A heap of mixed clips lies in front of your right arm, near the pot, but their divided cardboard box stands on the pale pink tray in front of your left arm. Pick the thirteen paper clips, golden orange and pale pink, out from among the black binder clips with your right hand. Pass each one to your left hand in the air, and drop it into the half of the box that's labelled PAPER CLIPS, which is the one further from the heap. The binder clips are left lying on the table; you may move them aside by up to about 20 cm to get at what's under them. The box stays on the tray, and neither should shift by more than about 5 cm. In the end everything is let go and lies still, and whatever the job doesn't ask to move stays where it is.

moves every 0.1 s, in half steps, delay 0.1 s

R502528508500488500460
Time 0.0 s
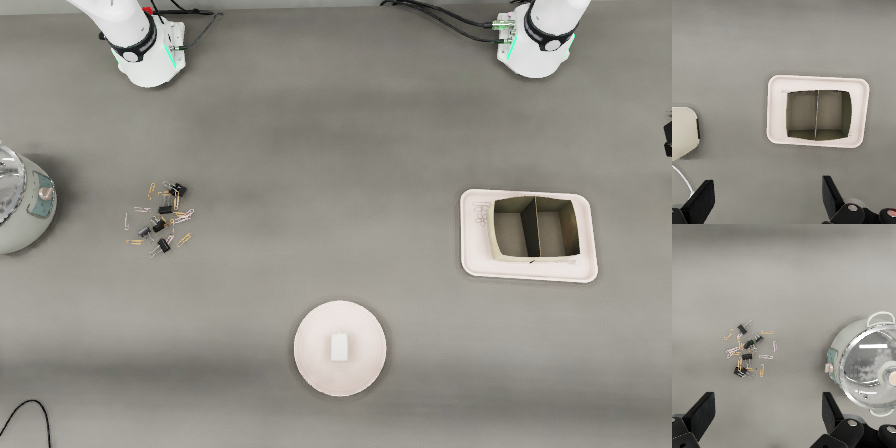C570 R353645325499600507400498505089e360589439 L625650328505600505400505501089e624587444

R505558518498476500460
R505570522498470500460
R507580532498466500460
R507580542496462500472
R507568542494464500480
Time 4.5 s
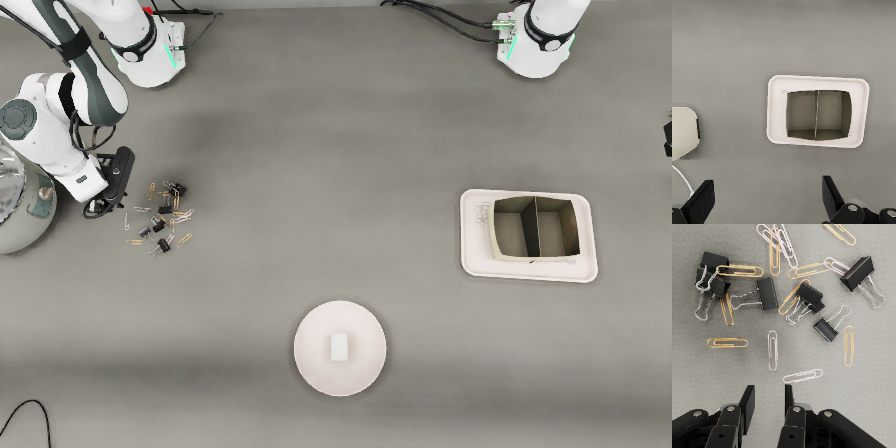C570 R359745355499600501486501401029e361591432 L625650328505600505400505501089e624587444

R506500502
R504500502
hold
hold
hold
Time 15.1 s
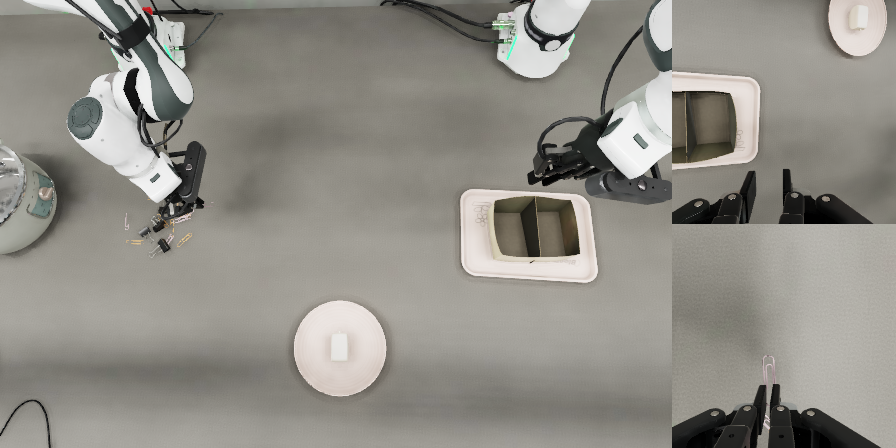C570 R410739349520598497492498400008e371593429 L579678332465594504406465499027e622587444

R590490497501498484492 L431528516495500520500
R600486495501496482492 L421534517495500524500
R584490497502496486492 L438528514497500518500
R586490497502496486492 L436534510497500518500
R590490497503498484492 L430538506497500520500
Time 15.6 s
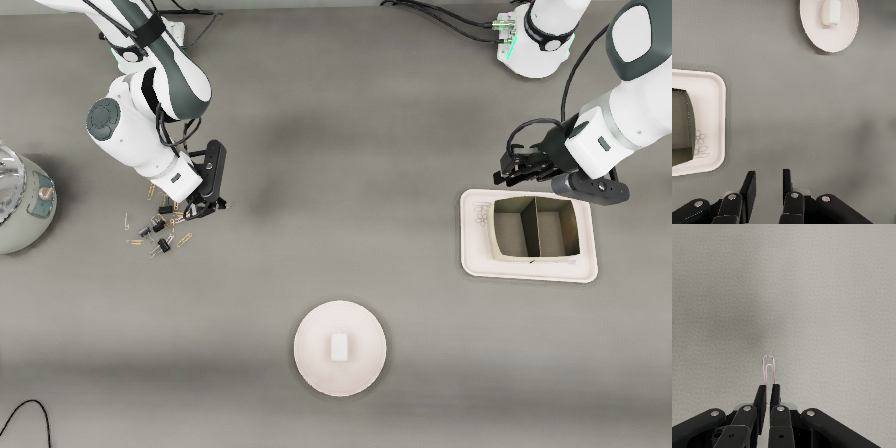C570 R425737347527596496493498400008e374594427 L565684335454589503411454499027e621587444

R602486497503498482492 L418544505497500522500
R584488499503500484492 L436538504497500516500
R588488499501498484492 L434540504497500516500
R592488499501498484492 L428540504497500520500
R602486497501498482492 L418542505497500522500
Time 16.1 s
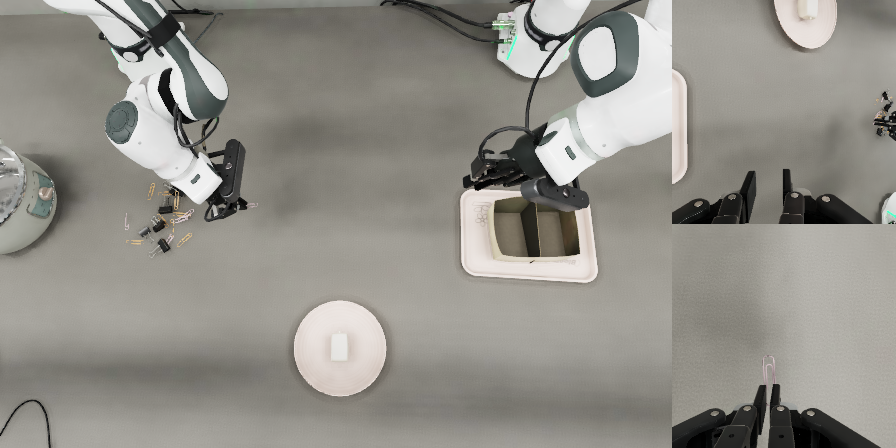C570 R439735345532595497495499400008e376596424 L553691337444583503417444499027e618588440

R584488497501500484492 L438536504497500516500
R588488495501500484492 L436538504497500516500
R590488495501500484492 L430538504497500518500
R602486493501500482492 L420544505495500522500
R586488495501500484492 L438536504497500516500
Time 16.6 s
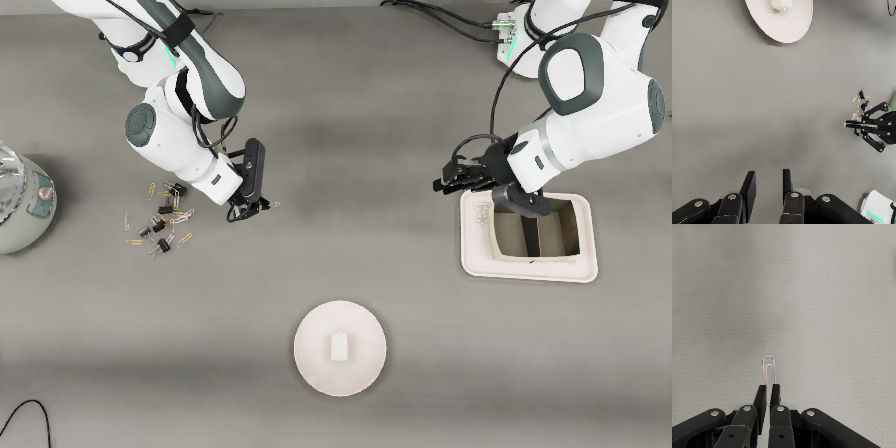C570 R452733344538592498496499400008e379598422 L540698338434575503425434499027e615590435

R590488495501500484492 L436542504497500516500
R594488495501500484492 L432540502497498518500
R604486493501500482492 L420542501495498522500
R588488495501502484492 L436534498497498516500
R590490495501502484492 L432538496496500514500
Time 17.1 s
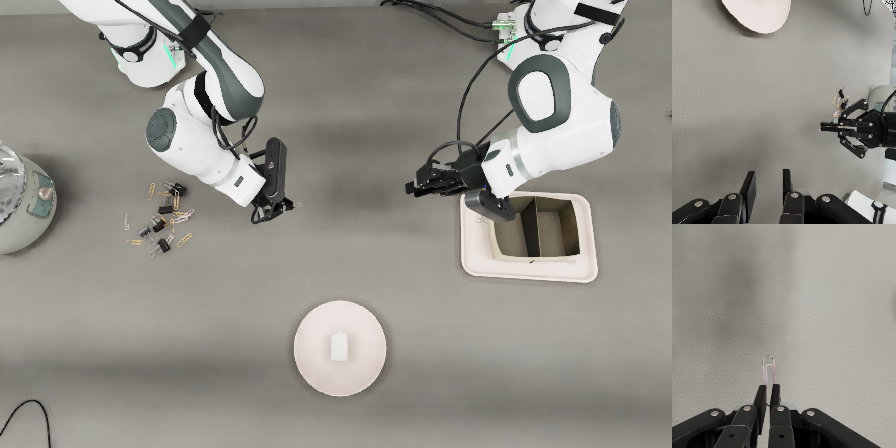C570 R466731343544590499499499400008e382601418 L528706341426567503433426500027e611592428

R594490493501504484492 L426538492497498516500
R602488493501504482492 L420538491495498518500
R590488495501504484492 L432534490496498514500
R582490497504504486492 L438534490496500508500
R572492498504504486492 L445528486496498504500
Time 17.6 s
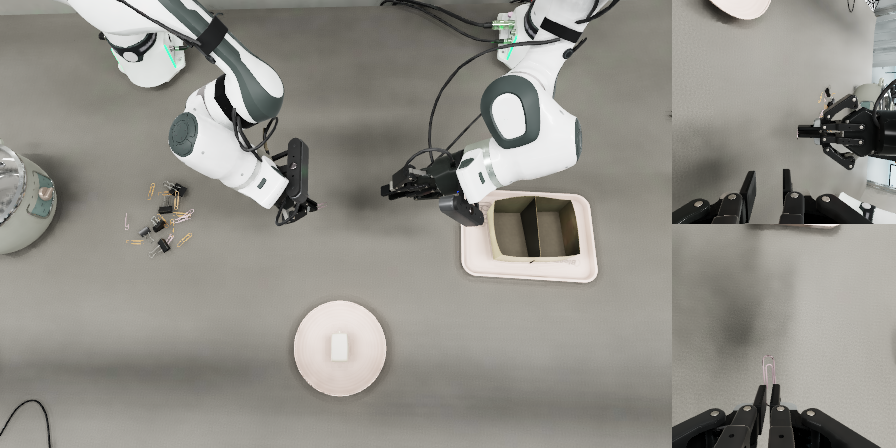C570 R479730341550587499500498400008e385605414 L516713343420560503440420500027e607596421

R566490498504506488492 L449524486496498504500
R562490500504506488492 L456520487
R556490500504506488492 L462518487
R550490502504504490492 L468514487
R546492502504506490492 L472512487
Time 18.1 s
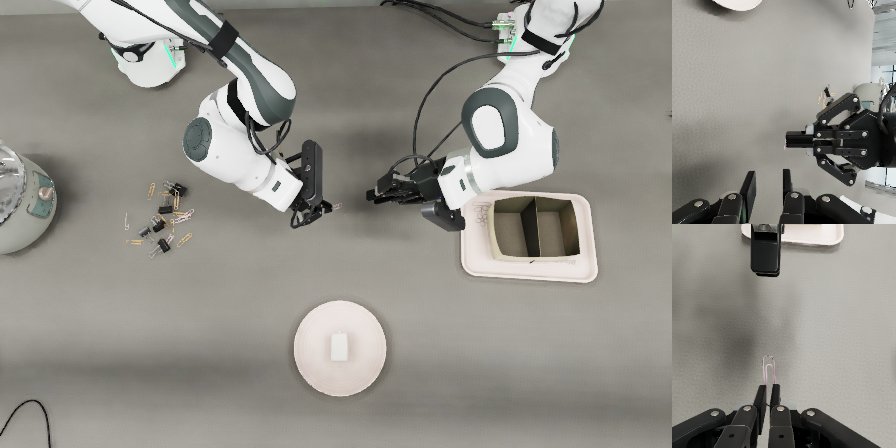C570 R487729340553585499501499400008e388608411 L509718342419558503441419500027e603600417

R542492503504506490492 L472510489
R542492505504506490492 L472510489
R542490505504504490492 L472510491496498504500
R536490505504504492492 L478508491
R532490505502506492492 L484504491
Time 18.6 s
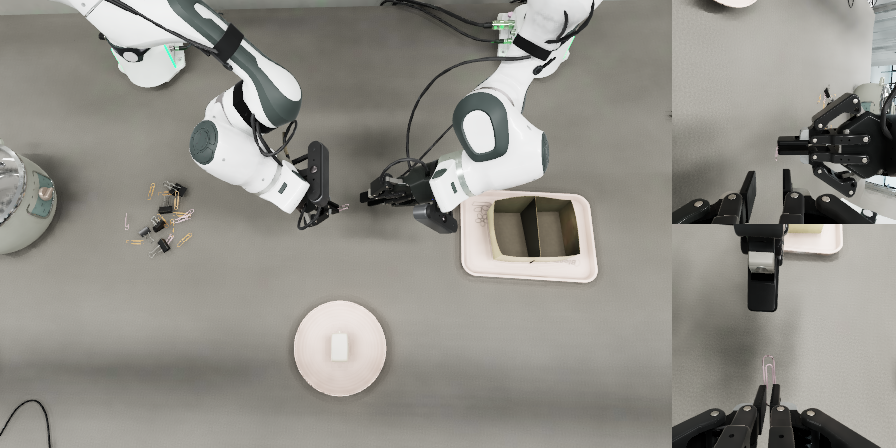C570 R491729339554584499501499400008e389609410 L506720342419558503442419500027e602601415

R526492507504506492492 L488502490
R524492507504506494492 L490498490
R522492507504506494492 L490498490
R522492507504504494492 L490498490
R520492507502504494492 L490500492
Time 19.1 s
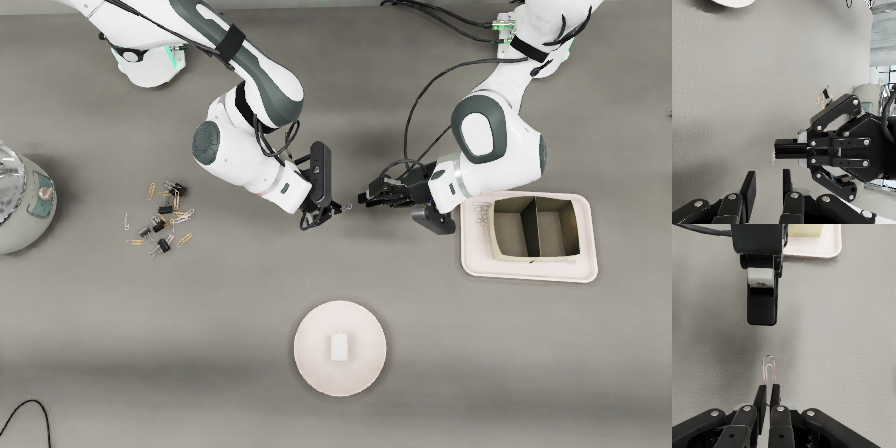C570 R492729339555583499500499400008e389610410 L505720342418557503443418500027e601602414

R512496506 L494502496
R506498502 L496502498
hold
hold
hold
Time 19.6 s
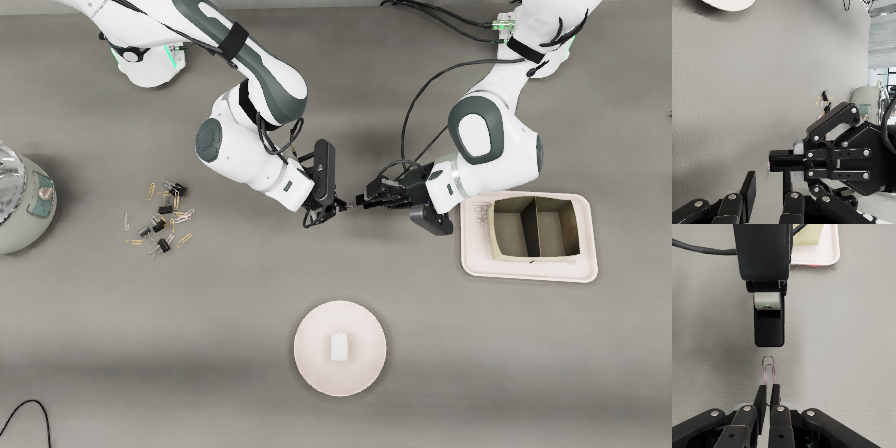C570 R495728340557582499498501400008e390610410 L504720341418557501443418501027e601603414

hold
hold
hold
hold
L492506502
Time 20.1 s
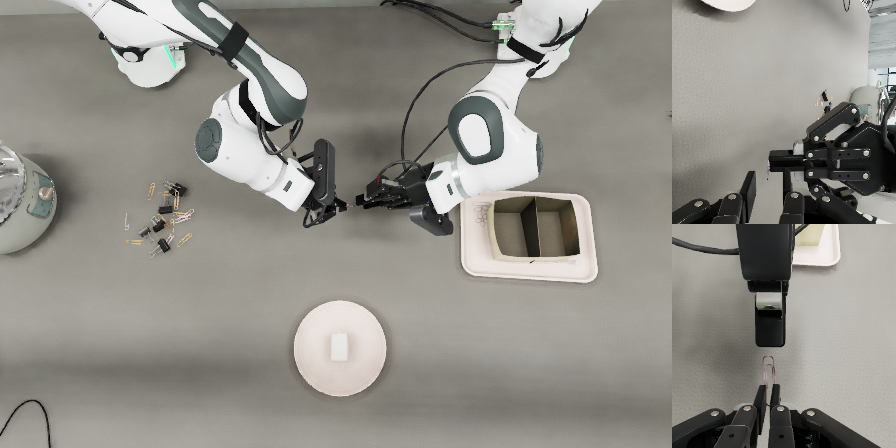C570 R495728340557582499499500400008e390610410 L504720341418557501443418501027e601603414

L482512503
L476518505
L472522505
L474522503
L476520501
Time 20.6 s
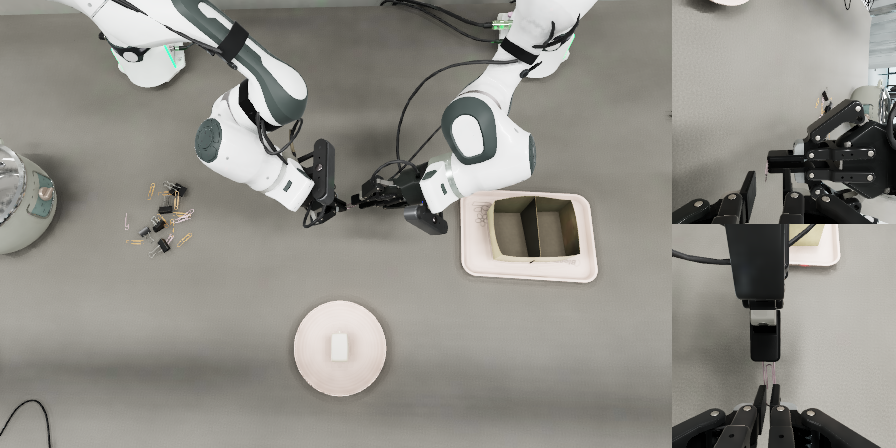C570 R495728340557582499499500400008e390610410 L501722342418557501443418500027e600604413

L482514499
L488510496
L492506496500500500474
L496502498498500500474
L498502498498500500475
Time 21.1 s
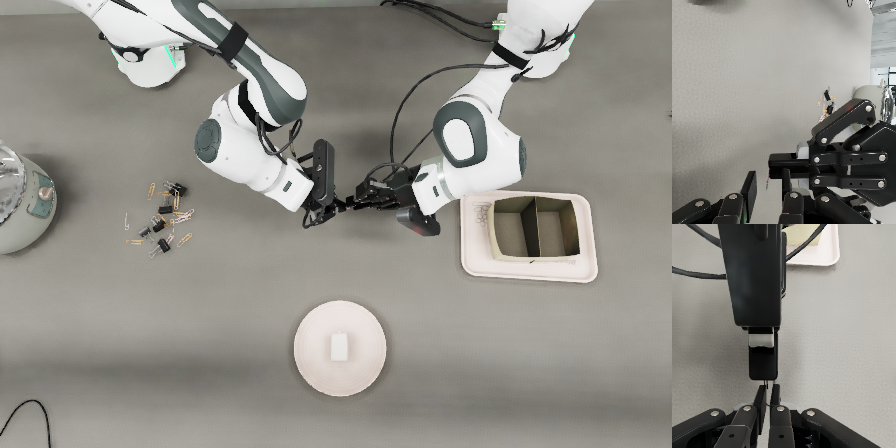C570 R494728340557582499499500400008e390610410 L498725342418557502443418500026e598606411

L498500500500500500490
hold
hold
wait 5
R498500502500500500520
R498500502500500500520
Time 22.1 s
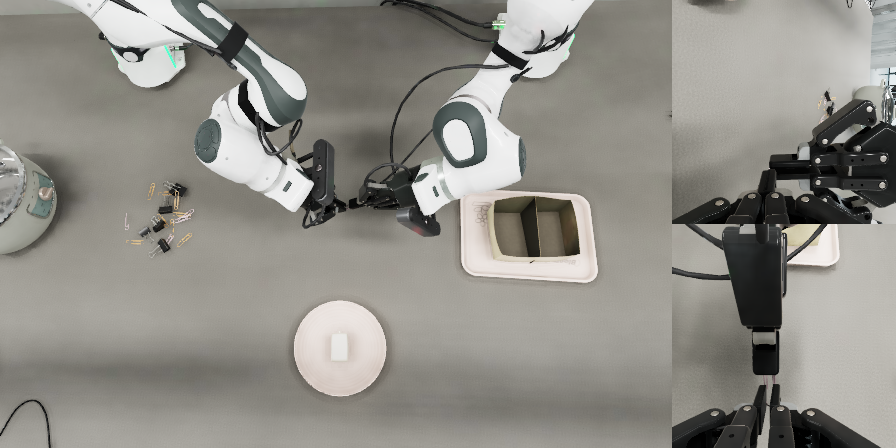C570 R494728340557582499499500400008e389610410 L498725342418557501443418501002e598606411

R494504502500500500520 L504494500
R488508502500500500510 L514490500
R458512499500500504500 L544494497500500494499
R430514496500500508500 L570496494500500488499
R408512495500502512500 L594496493501500484499
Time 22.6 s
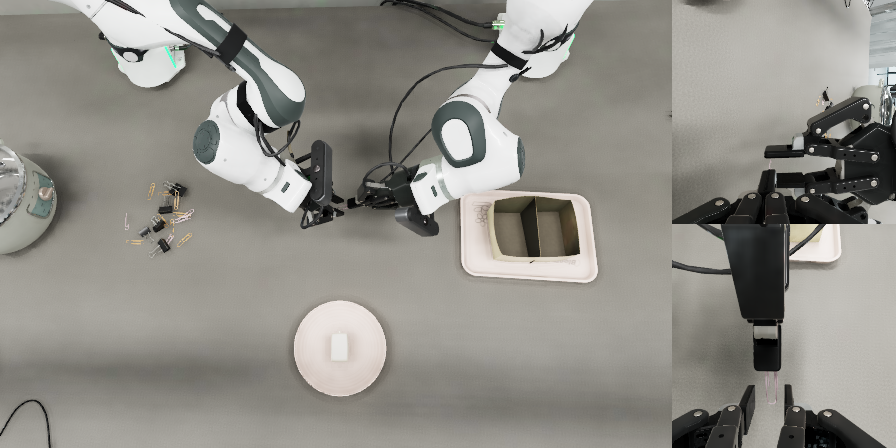C570 R492730340557582499499500400028e389610409 L498724341418557501443418501002e598606411

R424502499500500510500 L586494499502498486499
R416496503498500512500 L592490505504498486499
R408494505498498514500 L598490513503500484499
R394496506499498516500 L608490512503500482498
R412494505498498514500 L590488513504500486498
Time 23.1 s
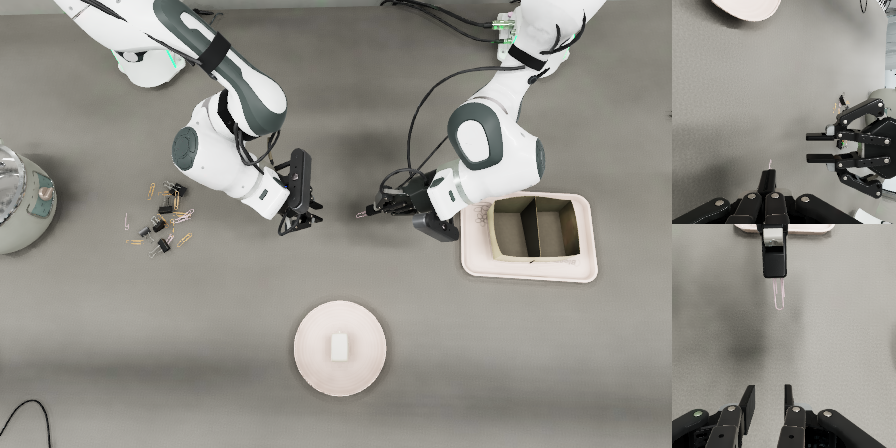C570 R480733338553585499497501400028e385608410 L509726338422563500437422502002e601604412

R408496505499498516500 L593488515504500486498
R404498505499498516500 L597488517503500484498
R392502504499498518500 L607490516503500482498
R410498505499496516500 L589488517504500486498
R406498505499496516500 L593488517504500486498
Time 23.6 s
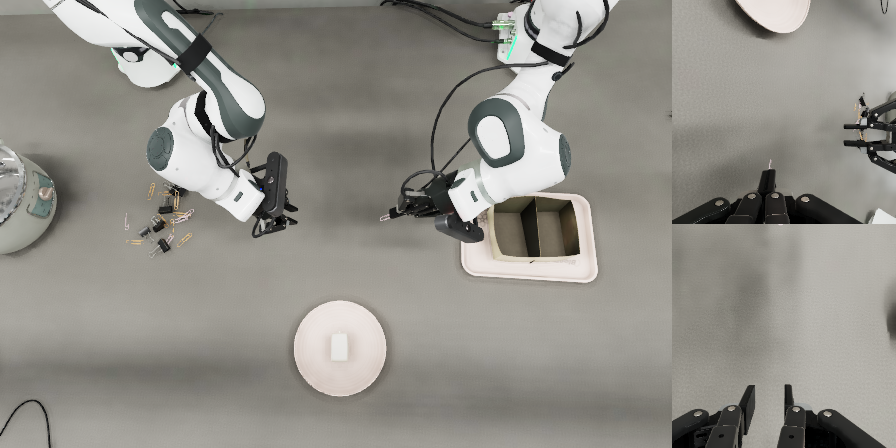C570 R465735338548588499496501400028e381604413 L522726336428569500431428502002e604601415

R402496505499496518500 L597490519506500486498
R390500504499496518500 L607490518505500484498
R412496505499498516500 L589490519506500488498
R408496505499498516500 L589488521506500488498
R404496505499496518500 L591488523506500486498
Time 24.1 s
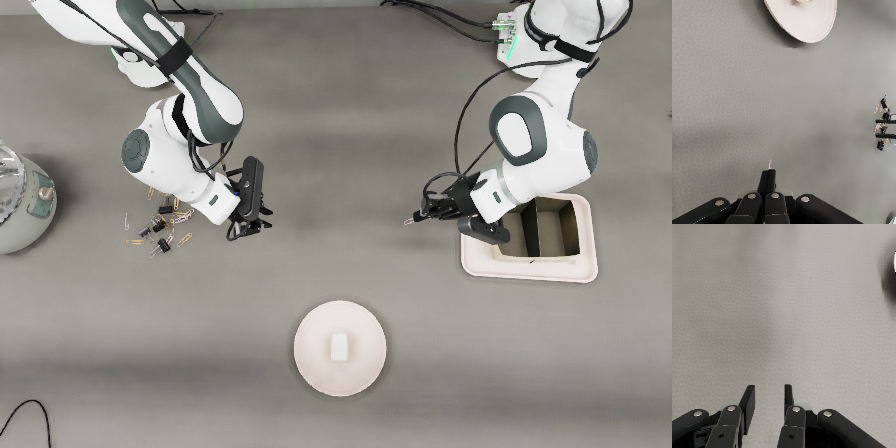C570 R451737337543590499495501400028e378602415 L534727334434575499425434502002e607599417

R392498504499496518500 L601488523505500484498
R412494505499498516500 L585486523506500488498
R408494505499498516500 L589486523506500488498
R404496505499498518500 L593486525506500486498
R392498506501496518500 L603488525507500484498
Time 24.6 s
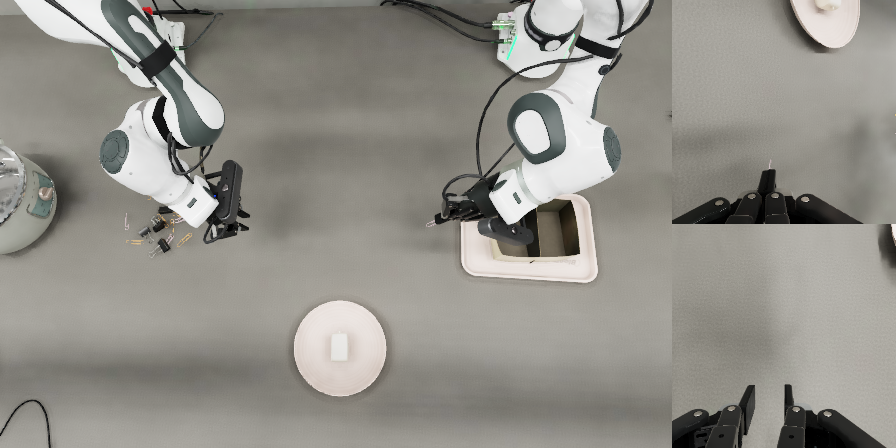C570 R437738336537593498495500400028e375600417 L546727332440580498420440503002e609597419

R414494507501498516500 L583486527508500490498
R410494505501498516500 L585486527508500490498
R406494505499498516500 L589488527508500488498
R394496506499498518500 L601490527507500484498
R412494507501498516500 L581488529508498488498
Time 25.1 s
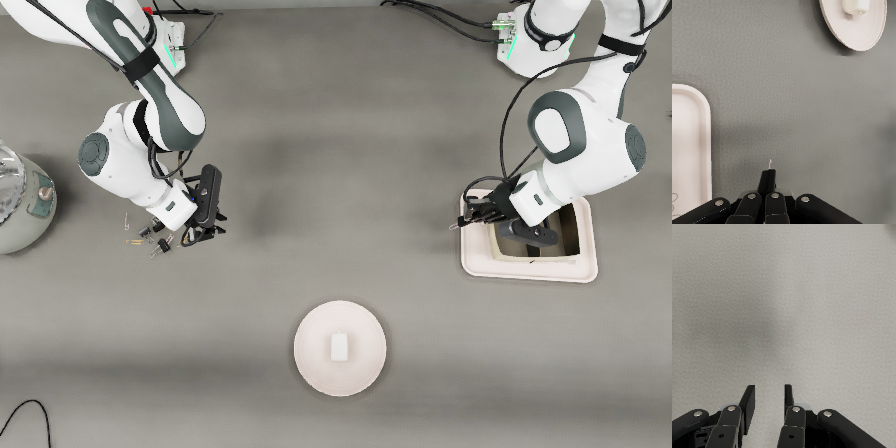C570 R423741336530595499495500400028e373599418 L558727331447585499415447503002e612596420

R410492505501498516500 L583486529508498490498
R406494505501498516500 L587486531506498488498
R394496504501498518500 L599488529508500486498
R414492507500498514500 L583486531508500490498
R410492507501498516500 L585486529508498490498
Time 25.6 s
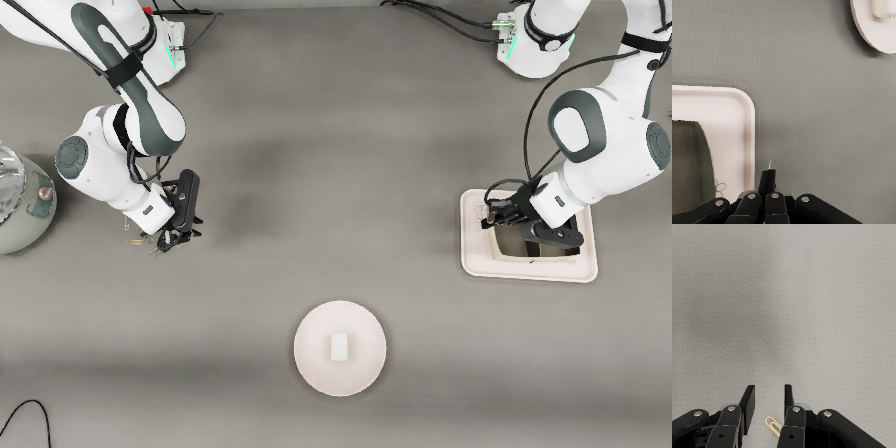C570 R408743335524597499494501400028e370598418 L571728329454589498411454503002e614595421

R406492507499496516500 L587488531508498488498
R394494506499498518500 L597490531507498484498
R416492507500498514500 L579488531508498488498
R412492507501498516500 L581488531506498488498
R408492505501498516500 L585488531506498488498
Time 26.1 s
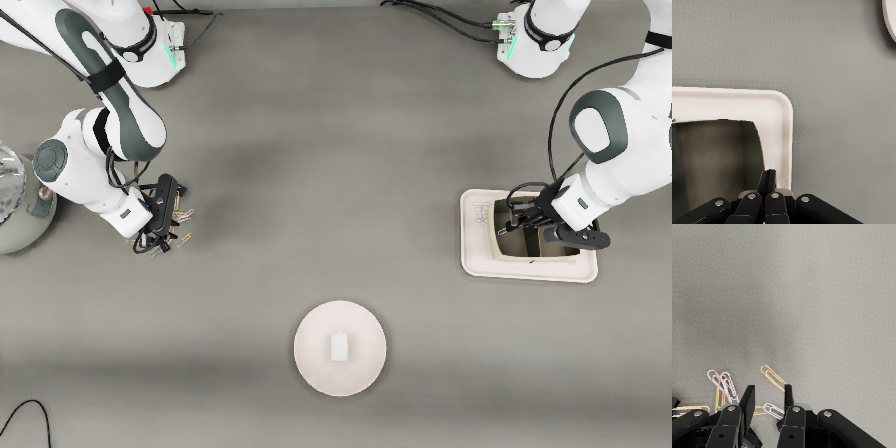C570 R394744334518598499493500400028e367598418 L583728328461592498408461503002e616594422

R396494505501498518500 L597490531508498486498
R416492507500498514500 L579488533508498490498
R412494507501498516500 L581488533508498488498
R408496505501498516500 L585488531508498488498
R402498505501498518500 L589488531508498486498
